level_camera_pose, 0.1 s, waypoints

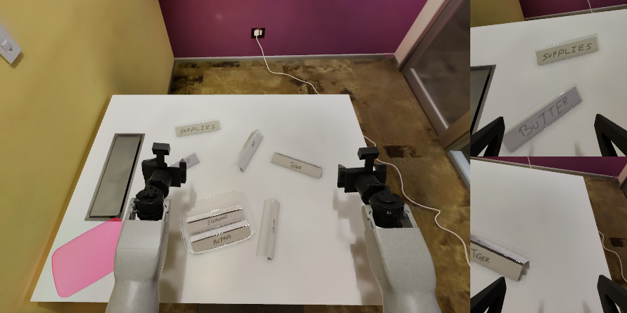R 363 635 354, 10 51 85, 99 -17 -2, 80. L -218 639 378, -4 49 87, 99 11 -2, 80. Base. Head 0 58. Camera 838, -1 85 53, 100 1 0
R591659338510551585599483498080 L445660345496549587599511498080 B500500500 E500500

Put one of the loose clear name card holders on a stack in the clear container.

R591659338510552585598483499079 L445660345496549587599512498080 B518493499
